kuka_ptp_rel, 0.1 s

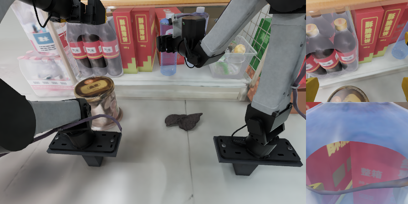R joints 35 101 40 55 10 0, 411 -4 166, 91 41 -10, 41 -91 1, 76. L joints 14 41 58 -51 23 14, 235 246 295, 85 -18 -50, -21 -98 0, 93. Camera -264 5 410, 74 8 -67, 8 -100 -4

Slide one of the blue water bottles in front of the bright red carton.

R: PTP_REL {A1 0.01, A2 -0.06, A3 0.02, A4 -0.08, A5 0.16, A6 -0.07}
R: GRIP(36.0)
L: GRIP(93.8)
